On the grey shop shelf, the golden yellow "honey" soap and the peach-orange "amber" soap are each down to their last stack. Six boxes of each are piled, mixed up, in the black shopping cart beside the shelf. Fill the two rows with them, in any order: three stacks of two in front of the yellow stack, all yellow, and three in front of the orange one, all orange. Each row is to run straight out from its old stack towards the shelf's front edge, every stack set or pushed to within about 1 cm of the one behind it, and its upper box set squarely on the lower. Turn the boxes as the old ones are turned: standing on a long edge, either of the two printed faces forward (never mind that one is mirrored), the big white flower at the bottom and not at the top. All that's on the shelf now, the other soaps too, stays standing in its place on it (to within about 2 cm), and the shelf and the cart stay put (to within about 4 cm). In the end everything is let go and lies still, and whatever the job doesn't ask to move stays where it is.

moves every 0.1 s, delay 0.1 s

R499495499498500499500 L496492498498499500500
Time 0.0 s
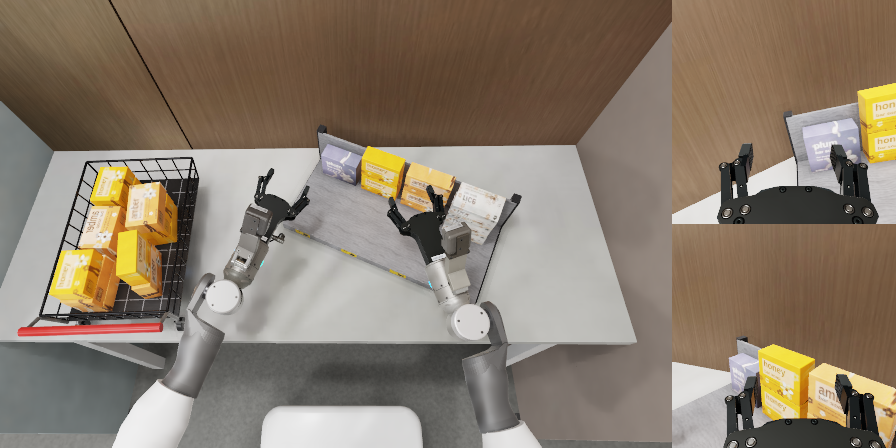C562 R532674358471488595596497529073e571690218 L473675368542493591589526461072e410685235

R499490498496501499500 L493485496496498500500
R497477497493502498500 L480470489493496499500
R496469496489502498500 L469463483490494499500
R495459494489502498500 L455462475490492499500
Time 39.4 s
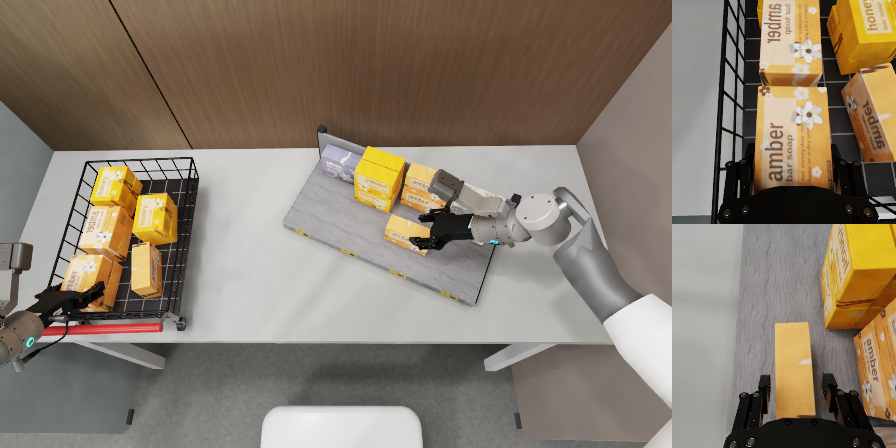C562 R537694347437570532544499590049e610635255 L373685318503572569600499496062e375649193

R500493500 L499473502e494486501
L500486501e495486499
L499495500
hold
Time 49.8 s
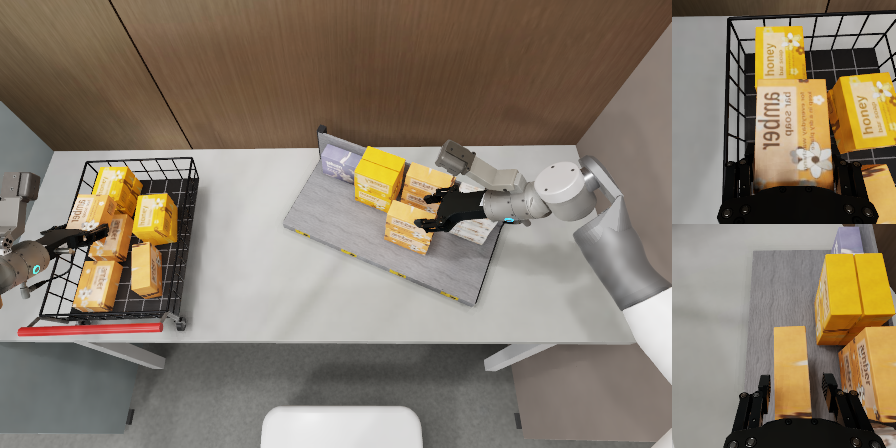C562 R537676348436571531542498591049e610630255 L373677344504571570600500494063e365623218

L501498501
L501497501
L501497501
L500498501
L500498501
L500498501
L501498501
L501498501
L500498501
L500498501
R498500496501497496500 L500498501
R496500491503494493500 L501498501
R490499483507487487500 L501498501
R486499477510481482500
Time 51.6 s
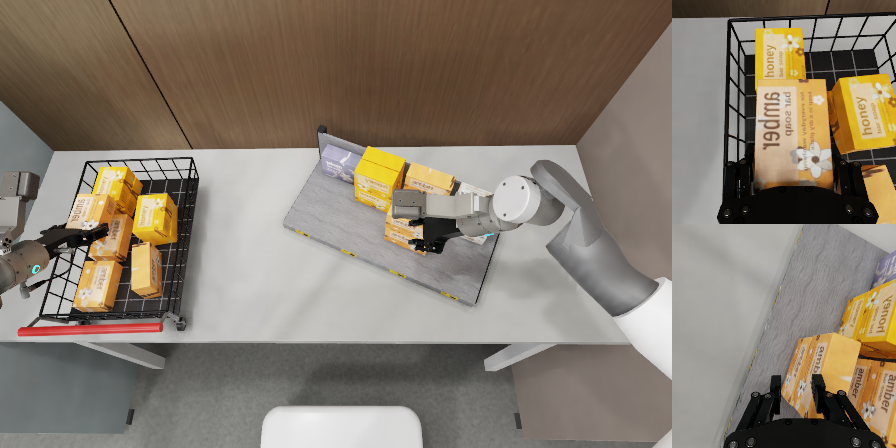C562 R531678336456586526502472596028e609623258 L373677344504571571600500494063e365623218

R487526488511477478500
R491530494511477478500
R496533500511477478500
R498533503511477478500
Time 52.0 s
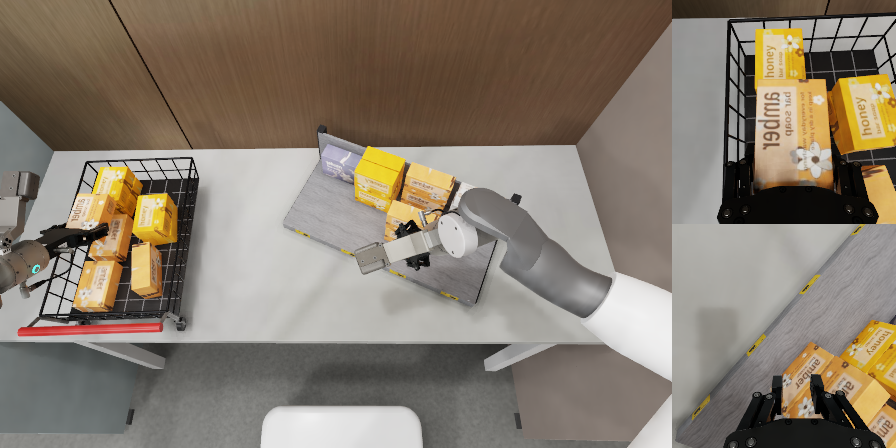C562 R527688333476592531461462584026e604620264 L373677344504571571600500494063e365623218

R501533506512477477500
R502533507512477477500
R503531509510479479500
R504529510509481481500
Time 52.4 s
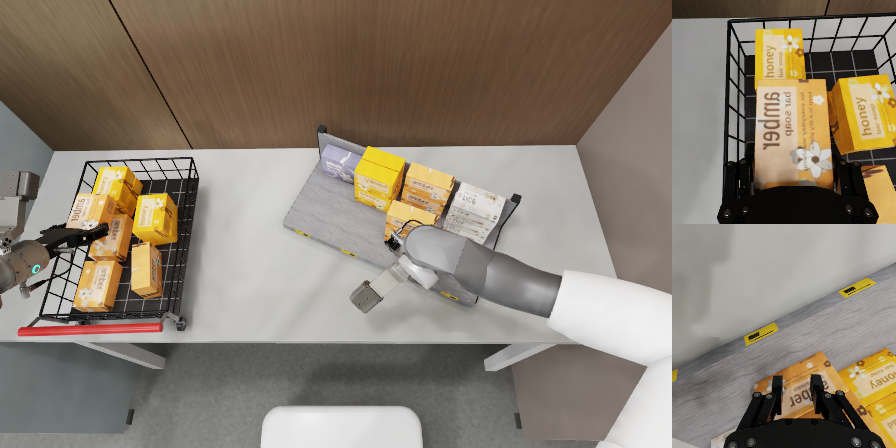C562 R528700336495591541426469559026e597619271 L373677344504571571600500494063e365623218

R506522514507486487500
R506517513504491491500
R507509514502496496500
R505506511
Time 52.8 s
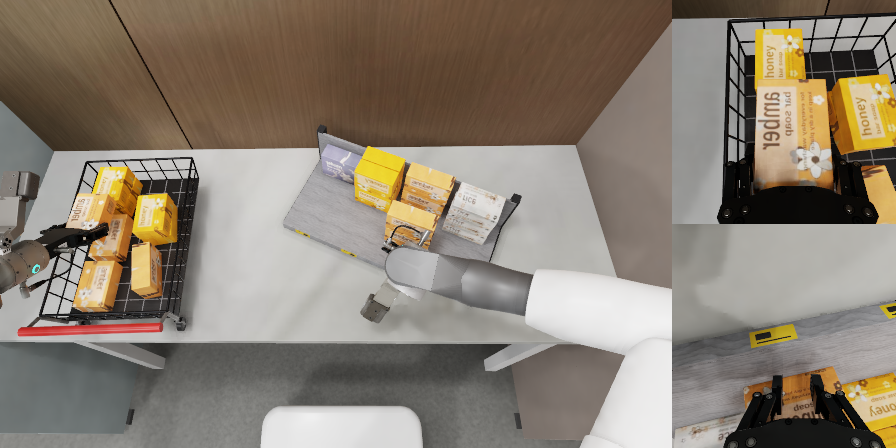C562 R530708341503587549412479543026e592619275 L373677344504571571600500494063e365623218

R505502511
R504501509
R504501508
R503501508
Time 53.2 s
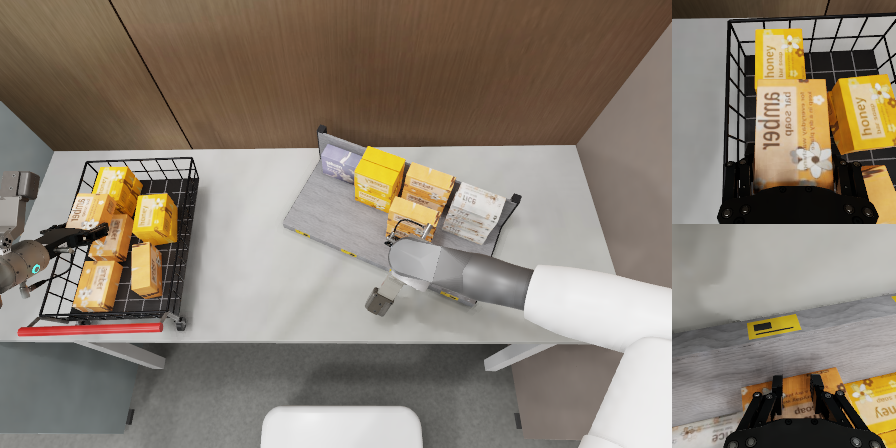C562 R532709345503587549412479542026e592619275 L373677344504571571600500494063e365623218

R503501509
R503501509
R504501509
R503501508
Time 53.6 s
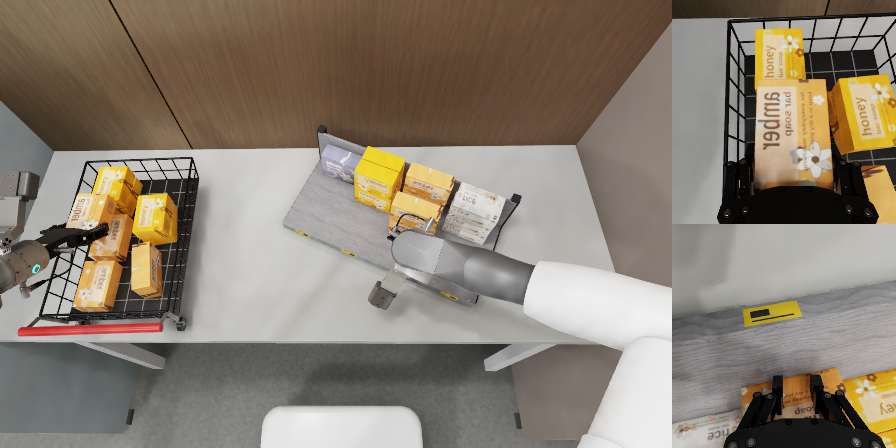C562 R533709348503587549412479542026e591619276 L373677344504571571600500494063e365623218

R503501508
R503501508
R504501509
R504501509
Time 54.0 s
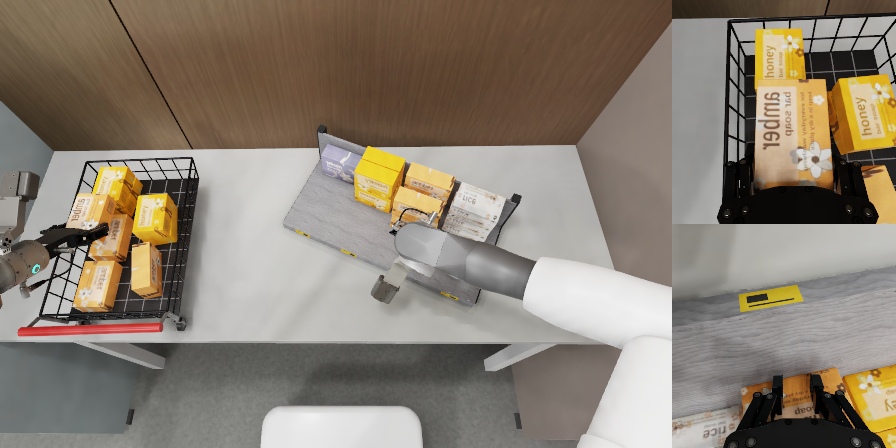C562 R535709351503587549412479542026e591619276 L373677344504571571600500494063e365623218

R503501509
R503501508
R503501508
R503501508
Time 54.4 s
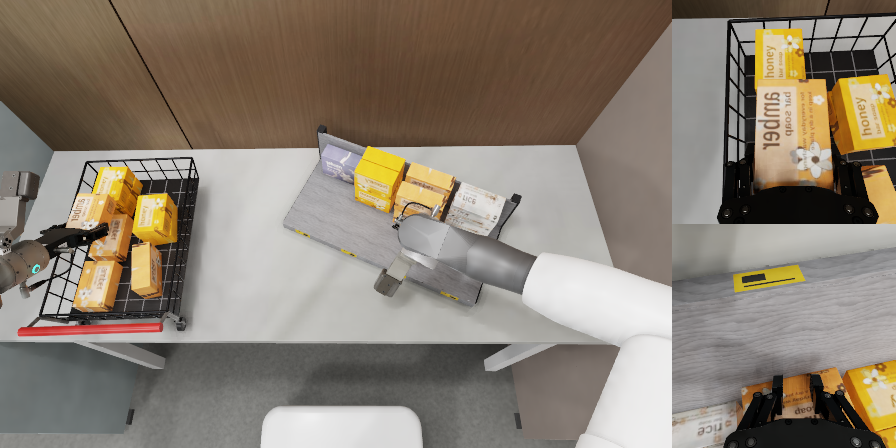C562 R536709355503587549412479542026e590619276 L373677344504571571600500494063e365623218

R503501508
R503501508
R503500507
R502500506
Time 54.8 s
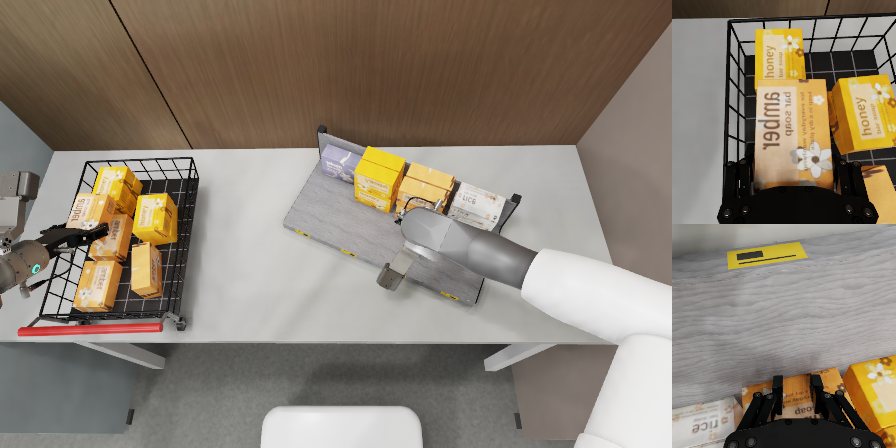C562 R538709357503587549412479542026e590619277 L373677344504571571600500494063e365623218

R497498499500501501500
R494496494499502501500
R484486488493505505500 L504499500501502501490
R476477486488509510500 L508498499502505503490
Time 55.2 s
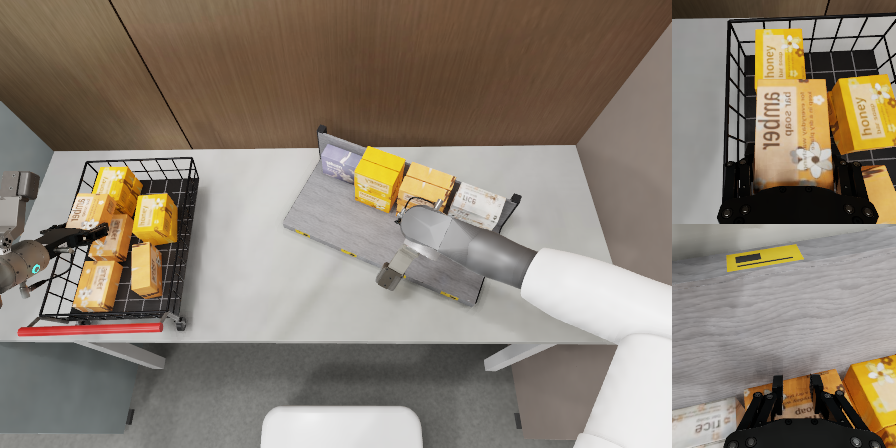C562 R537708355503589546414479546026e589619277 L374677344504570571600501493063e365624217

R467466490484513514500 L522493497505513507490
R466463491481516516500 L534489496508519510490
R463460494480517518532 L545487495510524512490
R465461494479517518532 L548487493510526514490
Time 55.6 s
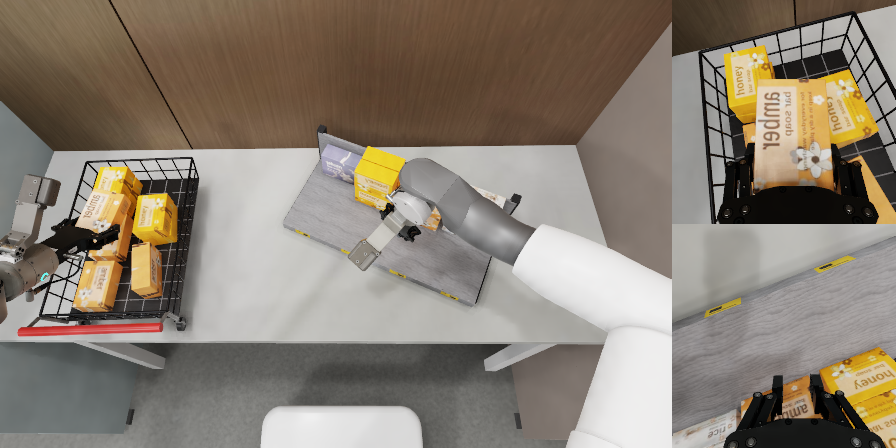C562 R525696349491597522430478567030e585617280 L383673343511565576595514473063e365628214

R465462494479517518522 L550487492511527514490
R466463494479518517506e478489508 L550487493511528514490
R467465493480517517500e479488507 L549488492510528514490
R472467496481516514500 L548488493510527515490
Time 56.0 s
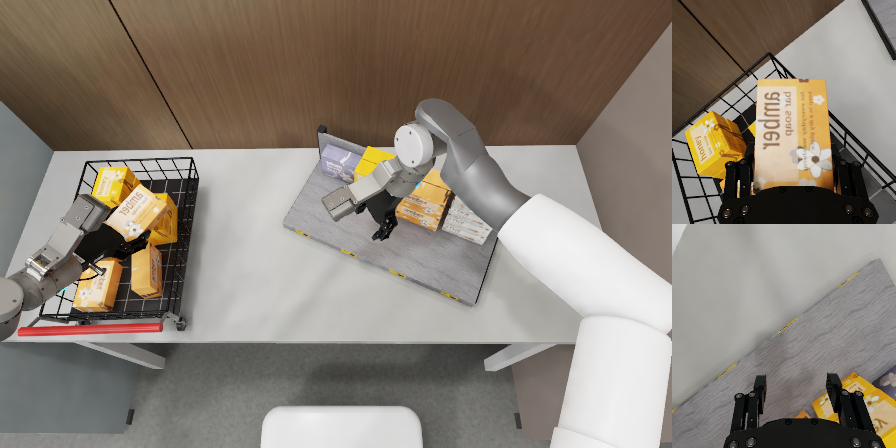C562 R509681345467594496454487588057e577614283 L403667340530556578573539444063e366630211

R474470495481516514500 L548487493511527515490
R475471495483515513500 L549487493511528515490
R476470494482515513500 L548487493511528515490
R473469493481516514500 L548488493511527516490
